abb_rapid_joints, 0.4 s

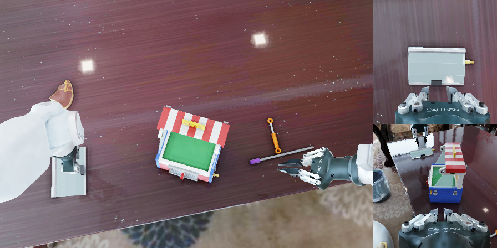R joints -8 2 -49 107 54 -3 -38, 399 -234 178, 33 69 -64, 90 -44 0, 12. L joints -51 -68 129 -78 123 -14 -39, 533 265 73, 3 5 -100, 100 -9 2, 34. Camera 183 38 1148, 35 -7 -93, -19 -98 0
T_ROB_R: MoveAbsJ [-8.2,2.4,-49.3,107.2,53.6,-2.9,-37.6], vmax, fine, tool0;
T_ROB_R: g_MoveTo 12.2;
T_ROB_L: MoveAbsJ [-51.3,-67.8,128.9,-77.7,122.8,-13.8,-39.2], vmax, fine, tool0;
T_ROB_L: g_MoveTo 33.8;

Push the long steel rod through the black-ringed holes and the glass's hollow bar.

T_ROB_R: g_MoveTo 12.5;
T_ROB_L: MoveAbsJ [-50.4,-76.2,128.1,-79.1,122.3,-27.3,-38.4], vmax, fine, tool0;
T_ROB_L: g_MoveTo 34.2;
